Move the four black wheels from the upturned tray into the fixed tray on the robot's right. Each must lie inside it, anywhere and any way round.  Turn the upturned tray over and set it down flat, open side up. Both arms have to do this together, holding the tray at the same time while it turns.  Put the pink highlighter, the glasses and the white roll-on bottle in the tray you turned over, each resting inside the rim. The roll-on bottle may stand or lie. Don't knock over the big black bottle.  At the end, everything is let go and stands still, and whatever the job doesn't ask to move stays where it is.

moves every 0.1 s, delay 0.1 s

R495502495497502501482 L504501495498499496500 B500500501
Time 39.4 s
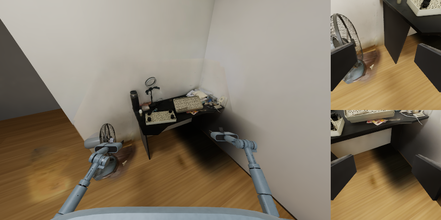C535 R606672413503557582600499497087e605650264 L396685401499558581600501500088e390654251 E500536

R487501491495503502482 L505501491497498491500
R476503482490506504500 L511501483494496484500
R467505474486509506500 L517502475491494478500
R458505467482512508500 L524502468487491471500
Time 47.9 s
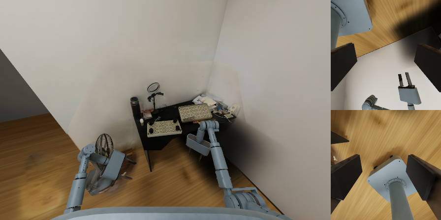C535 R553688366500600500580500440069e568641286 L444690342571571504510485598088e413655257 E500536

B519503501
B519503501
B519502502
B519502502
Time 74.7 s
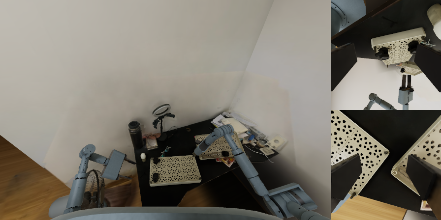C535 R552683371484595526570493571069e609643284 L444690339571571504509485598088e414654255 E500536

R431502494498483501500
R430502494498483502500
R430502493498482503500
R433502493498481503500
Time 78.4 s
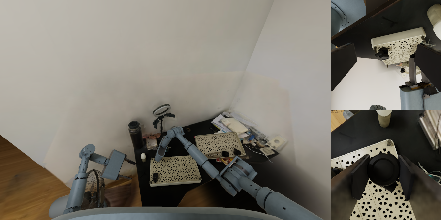C535 R485691367468594511530499595039e572632297 L444690339571571504509485598088e414654255 E500536

R557471508502513499490
R564477508502515499490
R567481508503515499490
R567482508503515499490
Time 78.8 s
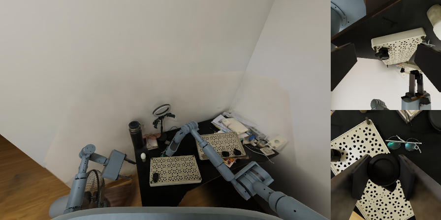C535 R511680370473594520550496586039e588637294 L444690339571571504509485598088e414654255 E500536

R567484508502514500490
R567485508503513500490
R569488508503514500490
R568489507503514500490
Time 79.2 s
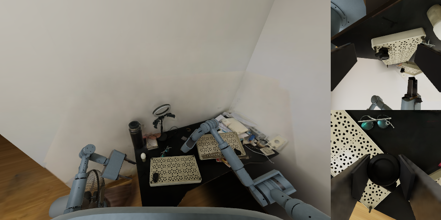C535 R537674373477593528565493575039e603640290 L444690339571571504509485598088e414654255 E500536

R569491507503514501490
R569492507503513501490
R570495506503513501490
R570497507503514501490
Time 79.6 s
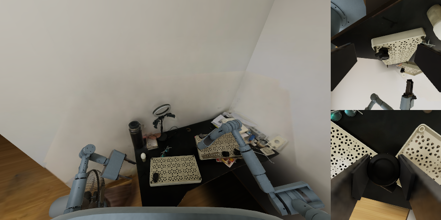C535 R570669376483591537581491558039e621641282 L444690339571571504509485598088e414654255 E500536

R571500506503514501490
R570502506504514502490
R571507506504515503490
R569509506504515503490
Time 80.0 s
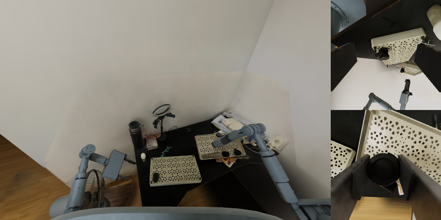C535 R599670380489588546592491539039e634641271 L444690339571571504509485598088e414654255 E500536

R566514505504514503490
R565519505504514503490
R553526506503512503490
R542531509503510502490
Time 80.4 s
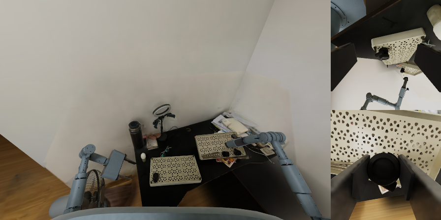C535 R627677383496584554598493518039e641642261 L444690339571571504509485598088e414654255 E500536

R526533512501506501490
R514533513500503501490
R506527512
R501521510
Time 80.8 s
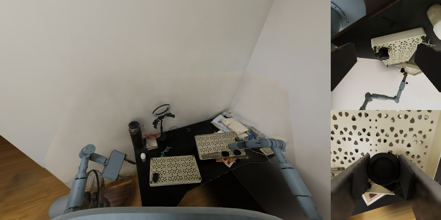C535 R635690388498583555599494512039e640643259 L444690339571571504509485598088e414654255 E500536

R500513506
R500506503
R500502501
hold
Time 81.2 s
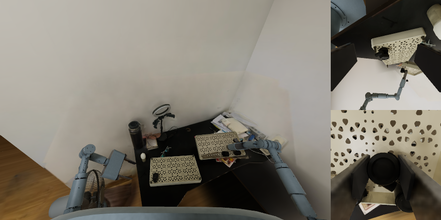C535 R635694390498583555599495512039e639643260 L444690339571571504509485598088e414654255 E500536

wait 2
R500500500500500500514
R500500500500500500513
R500500500500500500510
hold
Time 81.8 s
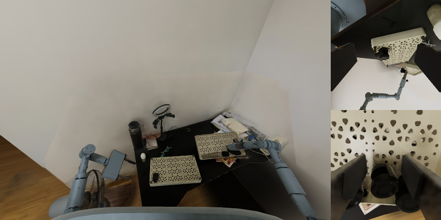C535 R635694390498584555599495512052e639643260 L444690339571571504509485598088e414654255 E500536

hold
hold
R500494497
R500488494
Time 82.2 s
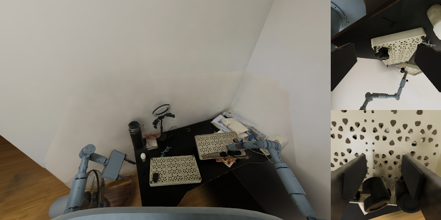C535 R634693390498583555599494512052e639643260 L444690339571571504509485598088e414654255 E500536

R494480489
R488475484
R474477481498499500518
R463480478497499499518
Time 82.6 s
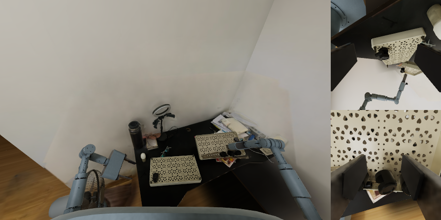C535 R629684383498584554599495512065e638644258 L444690339571571504509485598088e414654255 E500536

R452488479496499499500
R441497480495498500500
R437499480496498500500
R437499480496498500500
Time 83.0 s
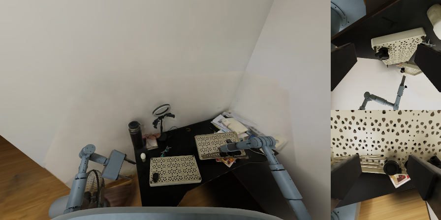C535 R609682375498588548599495514070e633646259 L444690339571571504509485598088e414654255 E500536

R437500480496498500500
R437500481496499500500
R436500480496498500500
R436500480496498500500
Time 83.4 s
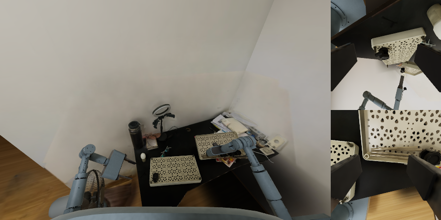C535 R582682366497591542599495516070e619650263 L444690339571571504509485598088e414654255 E500536

R436501480496498500500
R435500480496498500500
R435500479496499500500
R436500479496498501500
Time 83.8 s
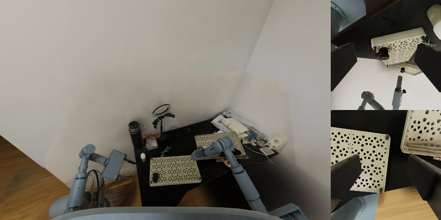C535 R551683356497593535598496518070e599652267 L444690339571571504509485598088e414654255 E500536

R436500479496498501500
R437500479496498500500
R435500479496498500500
R436500479495498500500
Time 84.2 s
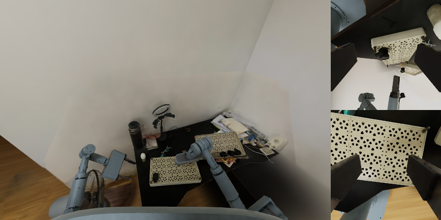C535 R528683348496595530598498520070e583650268 L444690339571571504509485598088e414654255 E500536

R437501479495498500500
R438503481496499500500
R444510483496499500500
R448516484497498500500e475488506
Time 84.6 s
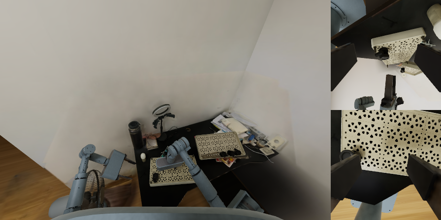C535 R498686338496597522597499522070e564645270 L444690339571571504509485598088e414654255 E500536

R458520488e486491508
R470521493
R480517495
R487511496
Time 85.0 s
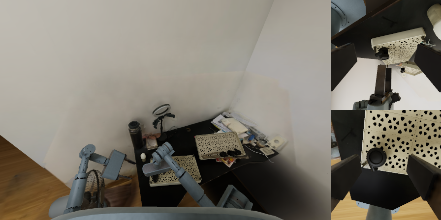C535 R485693335496598521597499523070e557642271 L445690339571571504509485598088e414654255 E500536

R494505498e502498508
Re505499509
R501500502
hold
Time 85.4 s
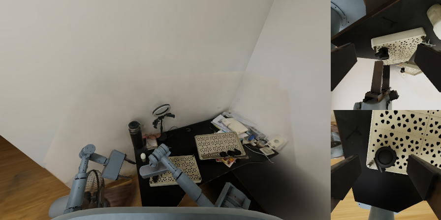C535 R482695334495598521597499524070e557641272 L445690339571571504509485598088e414654255 E500536

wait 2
R499505502499500501500
R499511503
R500519505
R499525506499500500500e506498510
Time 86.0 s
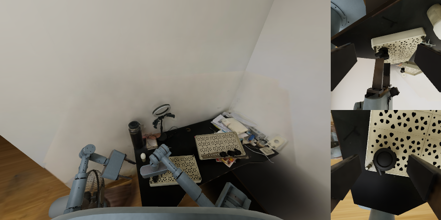C535 R482700336495598521597500523070e557641273 L445690339571571504509485598088e414654255 E500536

R500520504e507497513
R501514504
R501507502500500500460
R500501500500500500460
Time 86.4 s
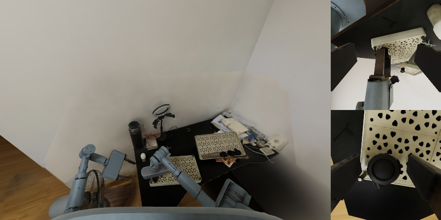C535 R482706337495598519597501524061e559641275 L445690339571571504509485598088e414654255 E500536

R499500500500500500460
R500500500500500500463
R500500500500500500463
R500500500500500500463
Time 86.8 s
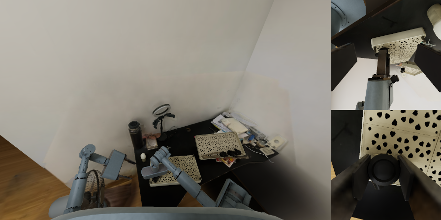C535 R482707337495598519597501524038e559641275 L445690339571571504509485598088e414654255 E500536

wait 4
R500492500
R500484500
R508476503
R515470506502501500490e514498515
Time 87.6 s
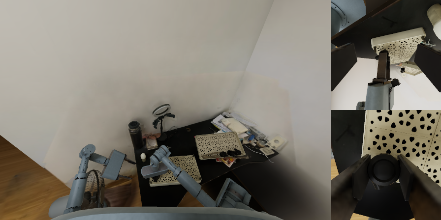C535 R483700337494598519597501524038e561641277 L445690339571571504509485598088e414654255 E500536

R529469512503501500490e526501517
R541470516504501499490
R551476520505501500490
R559482522505501500490
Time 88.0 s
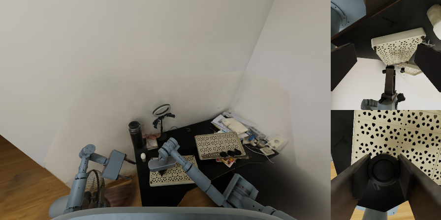C535 R499687343495597525597499522038e573643282 L444690339571571504509485598088e414654255 E500536

R564486523505502499490
R563487522505502499490
R563487522505502500490
R563488522505501500490
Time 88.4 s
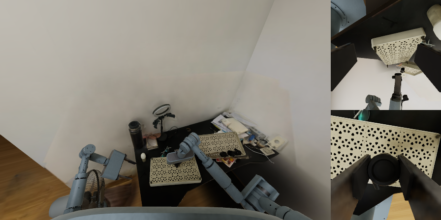C535 R526681353496595532598497520038e593645283 L444690339571571504509485598088e414654255 E500536

R564490521504501499490
R566491521504502499490
R565491522505502500490
R566492522504502499490
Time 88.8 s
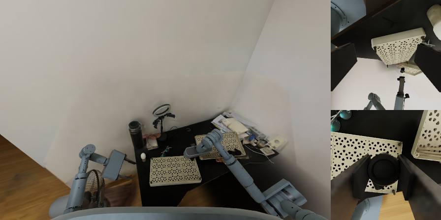C535 R550677361497593537598496518038e611645281 L444690339571571504509485598088e414654255 E500536

R565493521504502499490e539496487
R565494521505502500490e537496484
R565497520504502500490
R565498520504502499490
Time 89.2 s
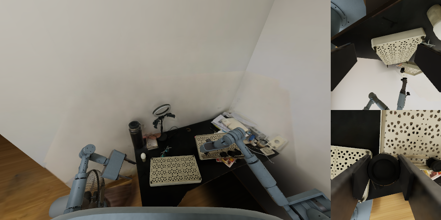C535 R580674371498589545599494516038e630642274 L444690339571571504509485598088e414654255 E500536

R566499521505502499490
R566502520504502499490
R564507520504502499490
R561509521505502500490
